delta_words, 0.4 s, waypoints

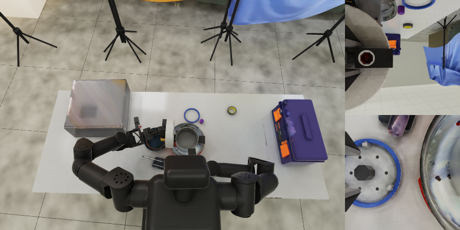R 114 1332 151, -2 100 0, 100 2 7, 49. L -59 1201 401, 96 -2 29, -2 -100 0, 34. Camera 1404, 0 92 38, 100 0 0

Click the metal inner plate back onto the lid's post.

R right 2 down 4 near 2 tipright 1 open 1 L right 0 tipaway 0 close 34
